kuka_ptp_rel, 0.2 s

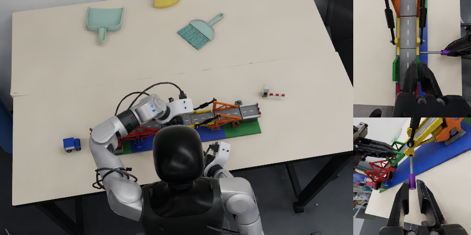R joints 18 -14 8 -42 62 30 -13, 227 -71 48, 84 41 -36, 5 -70 -71, 13. L joints -94 37 -71 9 -49 50 -42, 308 -37 85, 5 -53 -85, -100 -4 -3, 5. Camera -355 48 1332, 48 -5 -87, -10 -100 0

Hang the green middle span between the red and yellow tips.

R: PTP_REL {A1 -1.07, A2 0.12, A3 -0.18, A4 0.67, A5 0.48, A6 0.14, A7 -0.34}
R: GRIP(0.0)
L: GRIP(0.0)
